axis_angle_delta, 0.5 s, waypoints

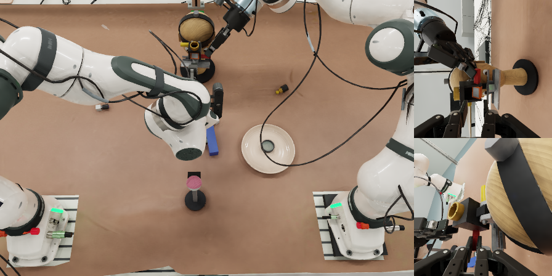R 505 -44 236, -51 64 -57, 70 -6 -71, 11. L 426 7 247, 96 -6 -26, -26 0 -96, 29. Camera -202 -9 1072, 42 -2 -91, -3 -100 1

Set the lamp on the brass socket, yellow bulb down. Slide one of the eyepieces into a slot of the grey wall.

right position: 0.0 0.1 -0.1; rotation: 0.26 0.88 0.40 0.4; gripper: 3.5
left position: -0.1 0.0 -0.1; rotation: -0.09 -0.54 -0.84 0.2; gripper: 2.9
